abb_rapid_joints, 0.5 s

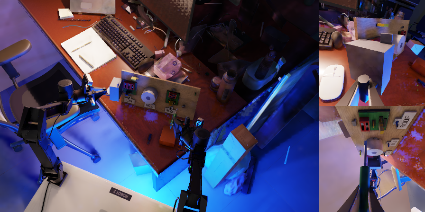R joints 9 83 45 21 -44 92, 384 -123 184, 57 79 -22, -34 -1 -94, 15. L joints 15 98 47 32 59 2, 435 262 136, 69 -70 -20, -65 -72 26, 15. Camera -153 -269 1244, 47 19 -86, 37 -93 0
T_ROB_R: MoveAbsJ [9.1,82.6,45.2,20.7,-43.7,92.0], vmax, fine, tool0;
T_ROB_R: g_MoveTo 14.8;
T_ROB_L: MoveAbsJ [14.8,97.8,47.0,31.6,58.5,2.1], vmax, fine, tool0;
T_ROB_L: g_MoveTo 14.7;

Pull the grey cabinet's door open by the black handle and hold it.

T_ROB_R: g_MoveTo 0.0;
T_ROB_L: MoveAbsJ [18.1,104.9,54.2,28.6,65.4,5.3], vmax, fine, tool0;
T_ROB_L: g_MoveTo 0.0;
